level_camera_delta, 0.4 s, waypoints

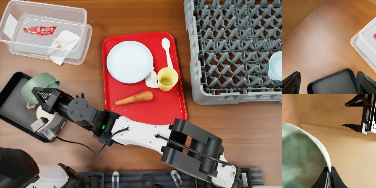R -291 647 208, -89 3 46, -7 -99 -9, 4. L -514 600 281, -43 76 48, 74 0 67, 66. Camera 891, 1 95 30, 100 -1 0

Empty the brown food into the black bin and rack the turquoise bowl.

R570476526486515497496 L499500500500499501501
